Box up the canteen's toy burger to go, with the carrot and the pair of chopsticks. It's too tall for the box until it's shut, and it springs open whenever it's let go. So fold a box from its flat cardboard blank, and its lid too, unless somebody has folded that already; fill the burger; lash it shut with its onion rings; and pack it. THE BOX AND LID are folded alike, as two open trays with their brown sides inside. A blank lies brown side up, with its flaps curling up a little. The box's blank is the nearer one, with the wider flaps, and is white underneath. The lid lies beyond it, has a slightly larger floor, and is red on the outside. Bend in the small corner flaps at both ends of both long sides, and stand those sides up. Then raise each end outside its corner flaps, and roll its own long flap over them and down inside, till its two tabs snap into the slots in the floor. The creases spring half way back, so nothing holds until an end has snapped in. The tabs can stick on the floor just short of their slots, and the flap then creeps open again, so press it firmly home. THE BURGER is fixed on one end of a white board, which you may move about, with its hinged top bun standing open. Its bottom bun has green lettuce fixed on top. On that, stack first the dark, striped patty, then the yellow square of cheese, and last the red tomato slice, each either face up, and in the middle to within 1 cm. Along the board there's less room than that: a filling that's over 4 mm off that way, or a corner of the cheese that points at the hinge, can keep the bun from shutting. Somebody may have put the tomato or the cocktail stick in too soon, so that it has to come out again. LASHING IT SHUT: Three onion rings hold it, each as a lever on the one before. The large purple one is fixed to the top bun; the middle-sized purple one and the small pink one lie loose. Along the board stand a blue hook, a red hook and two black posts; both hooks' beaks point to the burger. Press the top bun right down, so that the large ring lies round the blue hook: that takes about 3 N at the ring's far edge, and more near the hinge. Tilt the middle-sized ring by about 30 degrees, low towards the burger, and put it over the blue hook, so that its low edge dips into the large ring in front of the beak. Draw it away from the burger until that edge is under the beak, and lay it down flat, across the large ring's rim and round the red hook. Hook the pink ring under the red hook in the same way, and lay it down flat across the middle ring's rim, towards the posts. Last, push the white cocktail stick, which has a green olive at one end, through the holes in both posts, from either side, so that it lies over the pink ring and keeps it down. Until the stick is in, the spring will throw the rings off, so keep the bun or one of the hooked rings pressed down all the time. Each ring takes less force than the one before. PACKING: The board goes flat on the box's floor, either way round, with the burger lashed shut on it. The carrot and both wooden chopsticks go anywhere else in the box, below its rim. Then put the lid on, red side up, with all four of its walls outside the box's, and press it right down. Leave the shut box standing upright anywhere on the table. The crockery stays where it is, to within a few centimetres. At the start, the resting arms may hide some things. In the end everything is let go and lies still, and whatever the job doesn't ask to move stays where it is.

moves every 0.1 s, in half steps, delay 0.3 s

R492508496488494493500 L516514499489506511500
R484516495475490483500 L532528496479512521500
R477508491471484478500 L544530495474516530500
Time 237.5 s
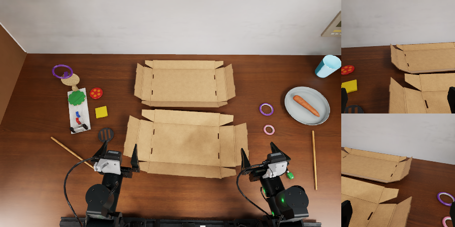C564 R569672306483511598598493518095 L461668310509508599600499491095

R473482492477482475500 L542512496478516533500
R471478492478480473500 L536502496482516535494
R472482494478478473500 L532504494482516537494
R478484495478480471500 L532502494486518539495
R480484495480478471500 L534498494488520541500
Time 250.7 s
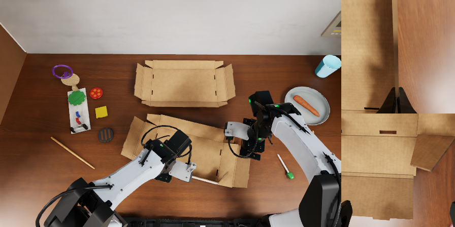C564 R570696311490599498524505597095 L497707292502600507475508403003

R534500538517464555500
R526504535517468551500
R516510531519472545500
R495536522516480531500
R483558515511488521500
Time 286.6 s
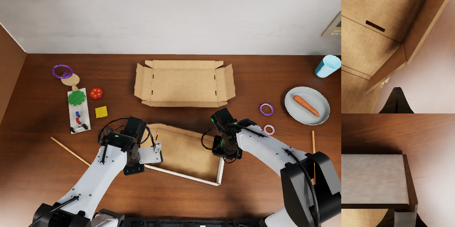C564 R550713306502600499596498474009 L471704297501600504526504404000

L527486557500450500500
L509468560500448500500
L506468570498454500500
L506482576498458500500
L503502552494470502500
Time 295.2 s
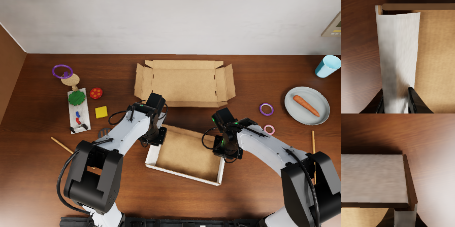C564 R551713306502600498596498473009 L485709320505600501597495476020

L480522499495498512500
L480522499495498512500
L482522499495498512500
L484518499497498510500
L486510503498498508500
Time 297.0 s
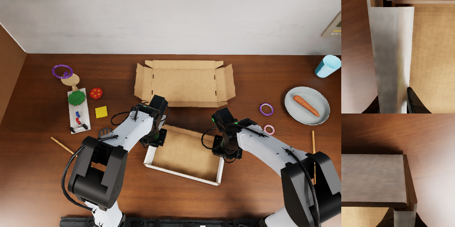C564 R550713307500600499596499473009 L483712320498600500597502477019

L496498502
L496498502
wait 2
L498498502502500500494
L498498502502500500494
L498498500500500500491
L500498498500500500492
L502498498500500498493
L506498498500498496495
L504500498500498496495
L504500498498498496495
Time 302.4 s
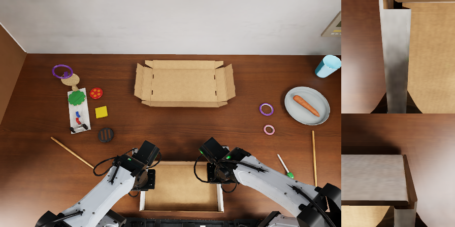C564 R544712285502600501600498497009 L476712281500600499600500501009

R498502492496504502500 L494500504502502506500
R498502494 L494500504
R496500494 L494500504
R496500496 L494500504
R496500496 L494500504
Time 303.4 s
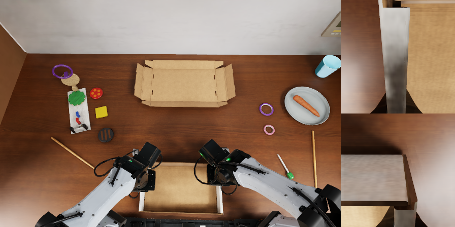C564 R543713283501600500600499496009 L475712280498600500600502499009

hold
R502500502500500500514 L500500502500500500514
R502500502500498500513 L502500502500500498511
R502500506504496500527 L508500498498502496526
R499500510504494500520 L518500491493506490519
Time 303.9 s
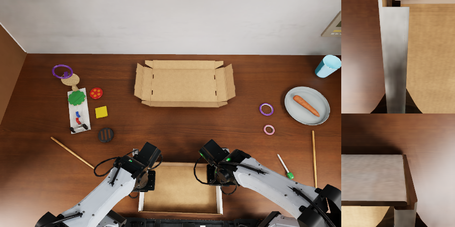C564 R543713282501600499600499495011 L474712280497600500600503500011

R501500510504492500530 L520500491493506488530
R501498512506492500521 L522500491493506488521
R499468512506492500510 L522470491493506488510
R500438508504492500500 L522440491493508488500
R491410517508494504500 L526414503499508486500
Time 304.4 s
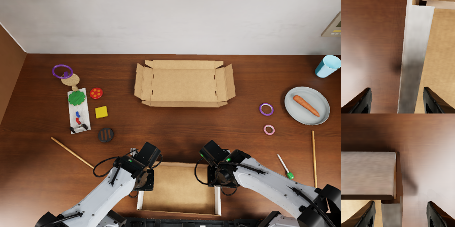C564 R544713281502600498600498493060 L472711281493600502600507503059

R474394536517494511500 L531404512505506482500
R474392536515496511500 L531406508503506482500
R478394529513496509500 L528408504503506484500
R497420552513498509496 L511444521511504485505
R516444573513500509500 L494480538521500487505
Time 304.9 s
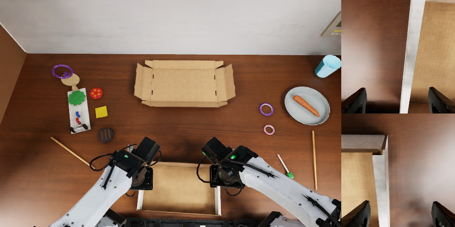C564 R546700279506600494600493495060 L471697280491600499600509503059

R533460584510498507500 L474506544524498491500
R522472561506492506500 L481510525516506493500
R525476559506490504495 L475518519512508497506
R534476564504492504495 L472520530518508497506
R545472580506496504500 L462522538522506501500
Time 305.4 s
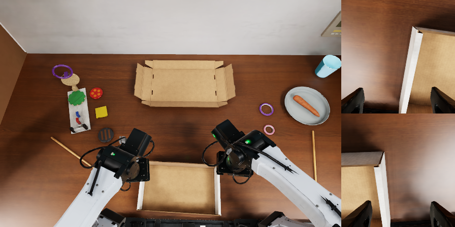C564 R551690289504600497599496489057 L468691288493599511599506511064

R528478561506492504500 L477516519514510499500
R531480554506490504500 L477518521514510501505
R543480558506492504500 L472520532520508499505
R558480569506494504500 L464522538522506501500
R537482552506492504500 L479518519512512501500
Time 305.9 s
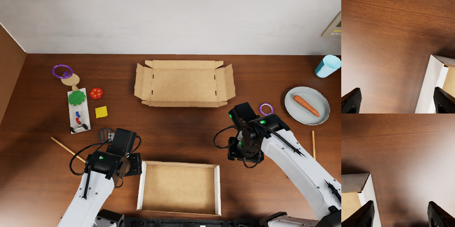C564 R559689298503600496599496487053 L461693295491597523598505517070

R541484548506490504494 L481518521514512501506
R553484549506492504494 L476520531520510501506
R567486558506496504495 L466522538522506501500
R545486544506492504500 L481518519512510501500
R546488539506490504495 L483522521512512501505
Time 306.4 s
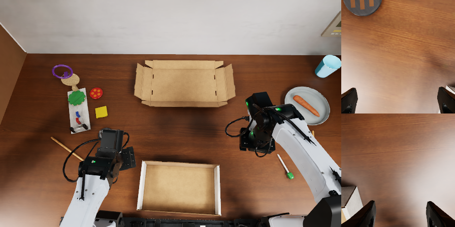C564 R571688307503600496599497485047 L451696305486591539597504524079

R556488541506492504500 L480526531518510501505
R573490546506494504500 L470530538520508501500
R550490537506494504500 L489528519508512500500
R550492531506492504500 L491528521508514500506
R562492531508492504500 L486526533516512499506
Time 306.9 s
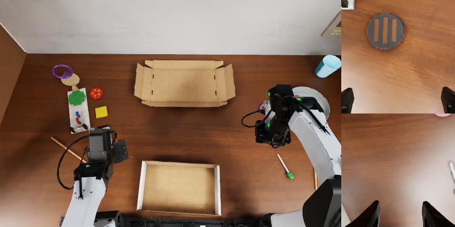C564 R583688312502600496598497483042 L442698313480583552595504530083

R578496534508494504500 L476532539520510499500
R554494529508494502500 L495532520510514497500
R554496527508492502494 L514526503500518496500
R564496528510492501494 L526514499500520496500
R584498529510494501500 L524508503500518496500
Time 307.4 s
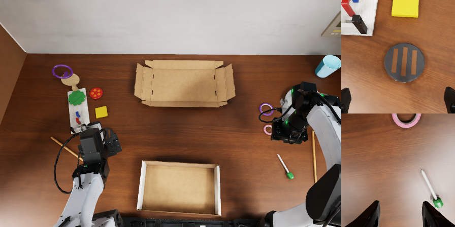C564 R598690313501600494598498479042 L432701321473574562593503537089

R560496527510494501500 L522508503500518496500
R557498523510492501500 L522506503500518496500
R567500520510492501500 L520506501500516496500
R585504517512494501500 L516504501500510496500
R563500518510494499500 L510502501502506498500
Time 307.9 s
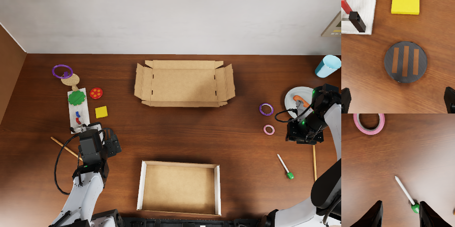C564 R610692313500600493598498479036 L434702321476575562594502533089

R561500515510492499494 L504500502
R569500512512492499494
R579504508512494499500
R563502510510494499500
R551500515510492499500
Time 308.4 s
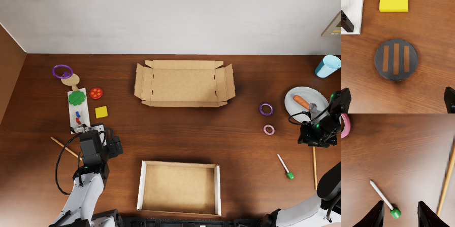C564 R622694311500600494597499477032 L436703321481575563596501528089

R549496517510492497500
R549496517510492497500
R547496515510494497500
R541496518510494497500
R535496520510494497500
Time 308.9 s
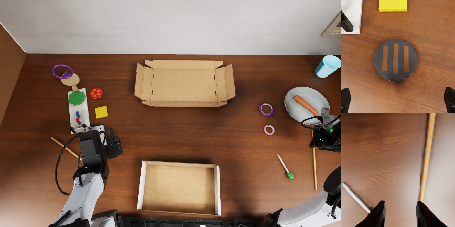C564 R632697308499600494597499476031 L436703321481575563596501528089

R533494520510494497500
R533494518510494497500
R533494518510496497500
R531494520510496497500
R525492523510496497500
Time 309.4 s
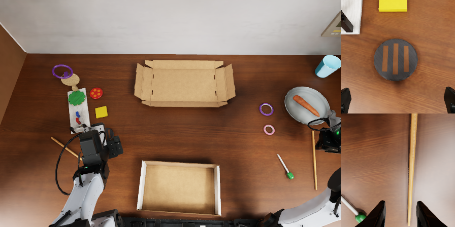C564 R637698307499600494597500476031 L436703321481575564596501528089

R521492523510494497500
R517490523510494497500
R517490523510496497500
R517490523510496497500
R517490523510496497500
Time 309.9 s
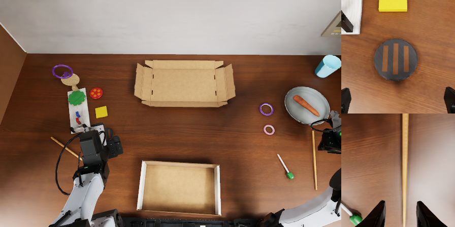C564 R639699306499600494597500476031 L436703321481575564596501528089

R511494517508496500500
R505498512506498500500
R500500508
R498500504
hold
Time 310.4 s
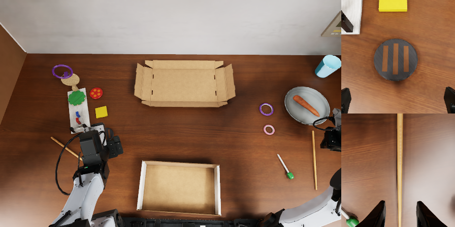C564 R642698308500600497597499477031 L436703321481575564596501528089

hold
hold
R497526488 L493512518
R497552478 L488524535
R486570461496500504500 L488536537
R479566453492498508500 L486530541
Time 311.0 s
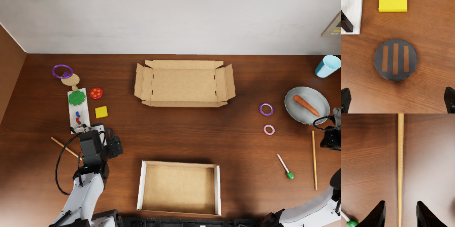C564 R643698311502600500597498478031 L436703322480573565596500528089

R480552461494498506500 L483514547
R480544469494498504500 L483508549
R480540471494498504500 L484506541
R482534473494500504500 L488504537
R485526475494500506500 L492498529
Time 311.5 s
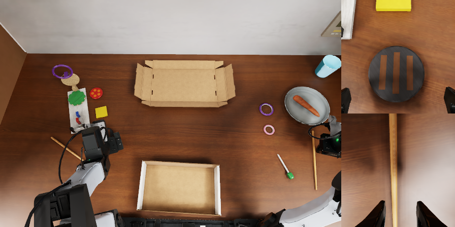C564 R643708307502600501597498478031 L434710327480575563596501529089

R485524477494500506500 L493500524
R485528481494500504500 L495504520
R483532481494500506500 L495510518
R481534479492500506500 L497512514
R481532481492500506500 L499514510
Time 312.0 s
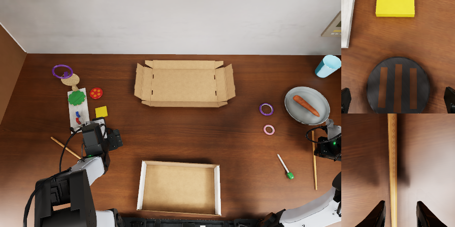C564 R643712306502600502598498478031 L432713331480575563595500530089

R481526479494500506500 L498510508
R483522481494500506500 L498508506
R483518481494500504500 L498506504
R483516481494500504500 L500504504
R483516481494500504500 L500504504
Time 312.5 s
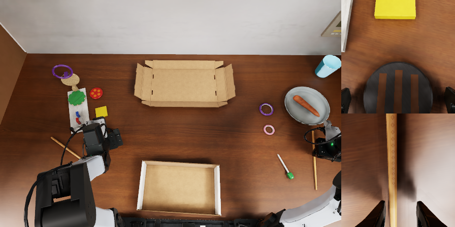C564 R643714305502600501598499478031 L432714332480574564595500530089

R483514481494500504500 L500504506
R487510487494500504500 L500502506
R494504492 L498500506
R496504494 L500500504
R496502494
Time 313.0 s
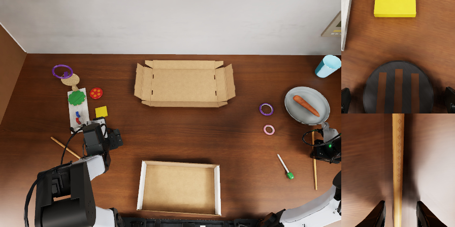C564 R641716304500600500598500478031 L432715332480575564596501530089

R498502494
R498502496
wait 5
R500502498500500500494 L500500500498500500494
R500502498500500500494 L500500500498500500494
R498502498500500500488 L500500500500500500488
R498502500500500500488 L500500500500500500488
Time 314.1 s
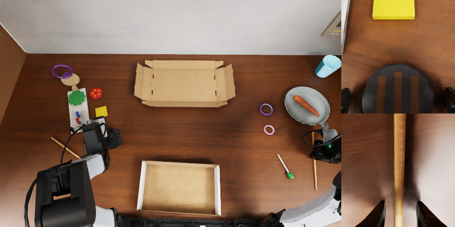C564 R641716304500600499598500478030 L432715333480575564596501529088

R498502500500500502489 L500500500500500500488
R498502500502500502491 L500500500500500500488
R496502502502500502493 L498500498500500500488
R494502502502500502495 L498500498500500500488
R496502502502500502495 L500502498500500500488
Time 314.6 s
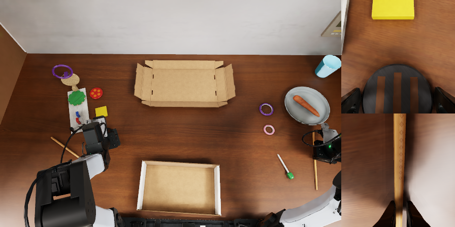C564 R641716303501600499598499478010 L432715333481575563596501528067

R496502502502500502495 L500500498500500500494
R496502502502500502504 L500500498500500500494
R494502500 L500500498500500500494
R494502500 L500500498500500500504
R494502500 L500500498
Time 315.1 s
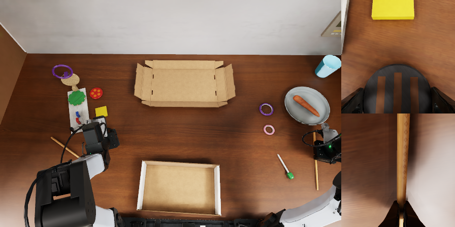C564 R641716303501600499598499478006 L432715333481575563596501528063

R494502500 L500502498
R494456500 L500464494
R494408500 L501428490
R497376512 L500402498
R520352541515500483500 L493382522514500503500
R511362559521492479500 L484402543516500503500
R486384565519482481500 L481428549514500503500
R481416557515484485500 L484454541508500502500
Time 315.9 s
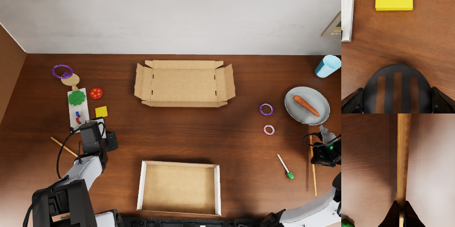C564 R635707298490599491597507477006 L433706329482579559596501528063

R471432558515482487500 L481476549
R463440560517480487500 L474488564
R448440567517474489500 L468490576
R465442554517482489500 L477486557
R463448550515482489500 L477484559506502500500
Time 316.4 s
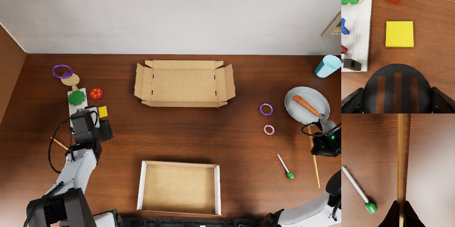C564 R628698304492599492599507488006 L429698336480576562596501529063

R455450551516480491500 L474486570506502500500
R437450556516476491500 L467488582
R455452547516484491500 L475488562
R452454543516484493500 L475488560
R446454539516482493500 L474488568
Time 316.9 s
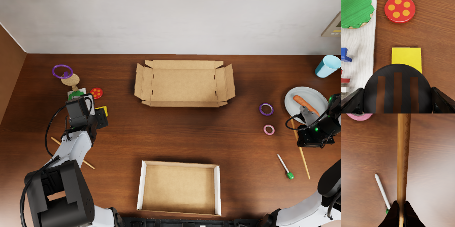C564 R616697311491599492599509504006 L423698348480576562596501529063

R428456542516478495500 L467490580
R446456535516484495500 L475492560
R445460527514484495500 L477494549
R437462524512482495500 L475496546
R419462523512478497500 L469498552
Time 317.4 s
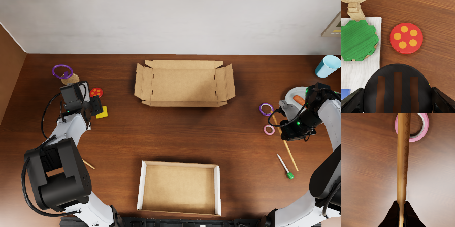C564 R602696317491599492597510520006 L417698361480576562596501529063

R441464519512484497500 L476498539
R443464515512484499500 L475502525
R437466512512482499500 L469506516
R416466511512478499500 L459512514
R437464512512484499500 L469508514
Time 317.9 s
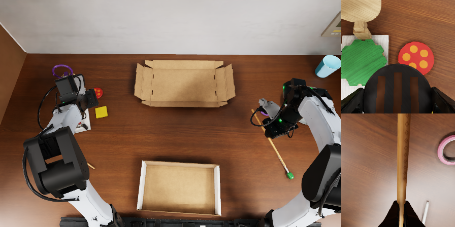C564 R589695319490599491593512534006 L411699368480576562596501529063

R438466508512484499500 L467510510
R434466504512482499500 L460512506506504500500
R418468499512478501500 L446518503506502500500
R438466504512484501500 L458514504
R440466499512484501500 L483502511504504500500
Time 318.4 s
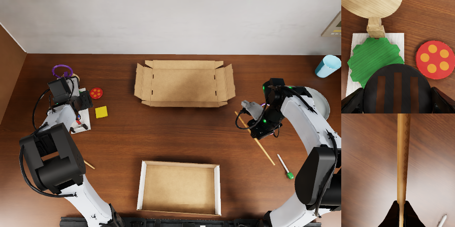C564 R574695318490599488586515549006 L403703368480576561596501530063

R434468494512482501500 L499490520506506502500
R417468487512476503500 L501484522508506502500
R438468494512484503500 L501488520506504502500
R441468491512484503500 L501488518506502500500
R437470486512482503500 L503492514
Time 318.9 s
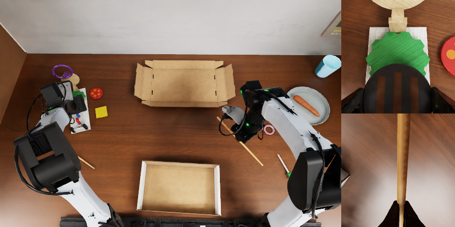C564 R561696314490598485578517561006 L397707366480577561595501530063

R421470477512476503500 L504498508
R439470487512484505500 L504502504
R441470485512484505500
R439472477512482505500
R424472466510476505500
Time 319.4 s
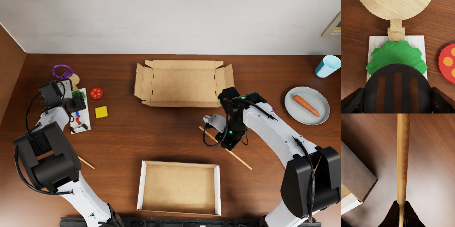C564 R548696308492598481566519572006 L397705368481575563596500529063

R441470479512484507500
R445472479512484507500
R442474471510482507500
R430474460511476509500
R442472475513482509500
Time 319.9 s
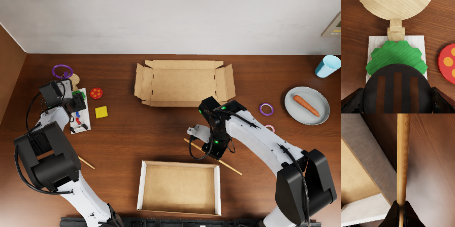C564 R537697299494597478555522581006 L397705368481575563596500529063

R446474471513484509500
R444474463511482509500
R437476450509476510500
R448474467511482509500
R452476465511484511500
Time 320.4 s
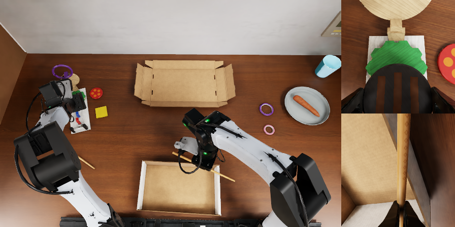C564 R528698290497597475541524588006 L397705368481575563596500529063

R449478457509482512500
R447478445509478512500
R452476461509482512500
R458476468509486512500
R460474474509488512500
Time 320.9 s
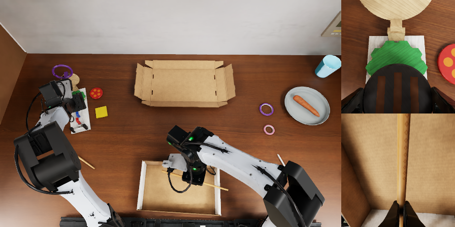C564 R520699277500596472526527593006 L397705368481575563596500529063

R460476474509490512500
R463478478509490512500
R467478486509494512500
R469478490507494510500
R471478492507496510500
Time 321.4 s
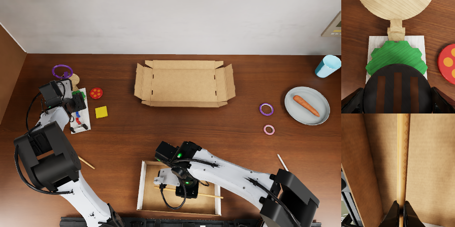C564 R515699269503596471515528595006 L397705368481575563596500529063

R469480492507496510500
R469480492507496510500
R469480492507496510500
R472482498509496510500
R474482503509498510500
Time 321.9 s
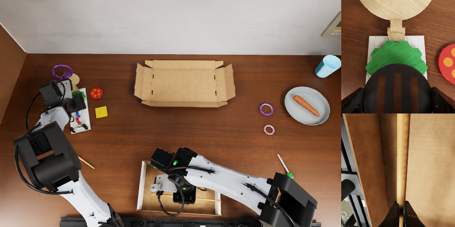C564 R513699265504596471510529595006 L397705368481575563596500529063

R476480507509500510500
R476482509509500510500
R476482509509500510500
R476482509509500510500
R480480509506500508500
R482480509506502508500
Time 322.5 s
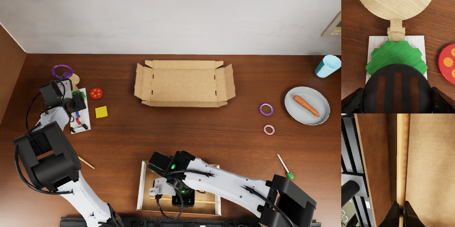C564 R512699263504596471508529595006 L397705368481575563596500529063

R483482511506502508500
R488486509506500506500
R492488506504500504500
R496494504
R500498504
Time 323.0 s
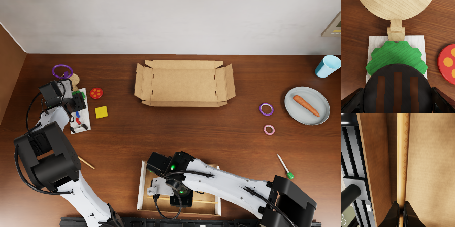C564 R510698263501596472508528596006 L397705368481575563596500529063

hold
hold
hold
hold
R502528492 L495506514
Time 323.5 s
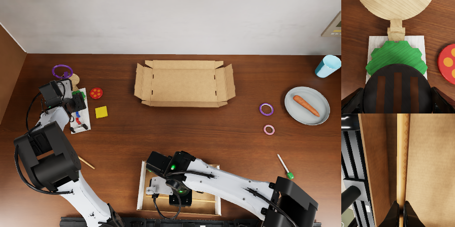C564 R509697264500597474508526596006 L397705368481575563596500529063

R501552486 L492512527
R511556479 L493516524
R526562472493500488500 L499522518
R525564475493500488500 L501522516
R527566474493500486500 L501518518
R528564472491500484500 L501518514
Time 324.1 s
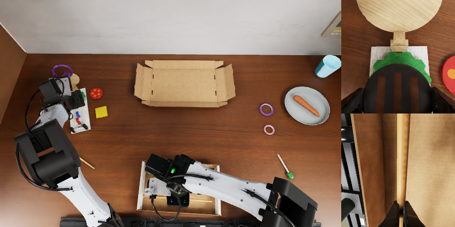C564 R506701264495597477506523597006 L395706372480574564596500529063

R529560474491500484500 L503518510
R531556476491502484500 L504522506
R529554478493502484500 L506524500
R531554476493502484500 L506528498
R531554476491500484500 L506526498
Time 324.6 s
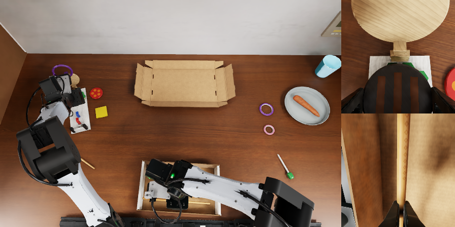C564 R505707263494597477505523597006 L394706375480574565596500529063

R533552478491500484500 L506526498
R531546480491500484500 L504522498
R531540480493500484500 L506520498
R531536480493500486500 L506518496
R531536482493500486500 L506518496
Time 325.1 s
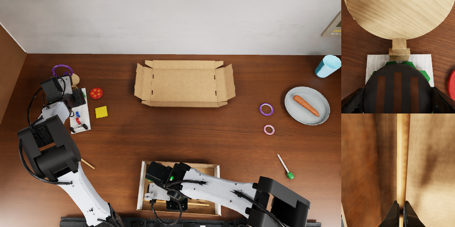C564 R505711262494597477506523597006 L394709376481574564596500529063

R531536482493500486500 L506518496
R529534484493500486500 L506518496
R525528487493500488500 L506516496
R516516491496500494500 L506512496
R508506496 L504508496
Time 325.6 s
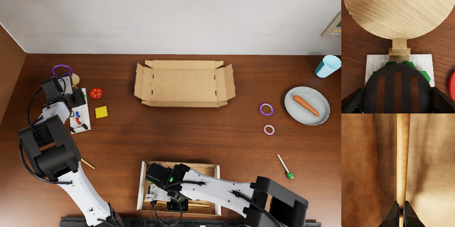C564 R507712261496597476506524597006 L394709376481574564596500529063

R504504496 L502506496
L502506496
L502506496
L502506496
L502506496
